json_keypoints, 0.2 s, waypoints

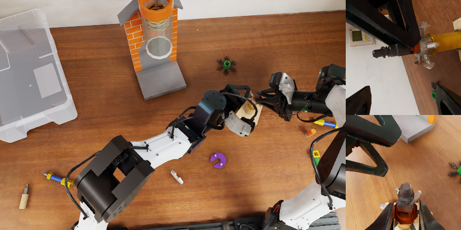R 360 -259 126, 38 77 -52, 90 -43 2, 22. L 363 -198 144, 55 -77 -33, -19 26 -95, 60. Camera 23 29 893, 37 -3 -93, -8 -100 0
{"right": {"points": [314.3, -351.0, 188.3, 341.2, -250.0, 125.7, 379.1, -268.2, 126.7]}, "left": {"points": [296.9, -105.4, 183.1, 355.4, -187.0, 106.1, 370.8, -208.0, 181.9]}}

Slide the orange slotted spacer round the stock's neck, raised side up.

{"right": {"points": [316.6, -349.0, 187.3, 346.7, -249.7, 125.0, 375.3, -263.0, 125.6]}, "left": {"points": [296.9, -105.4, 183.1, 355.3, -187.0, 106.1, 370.9, -208.0, 182.1]}}
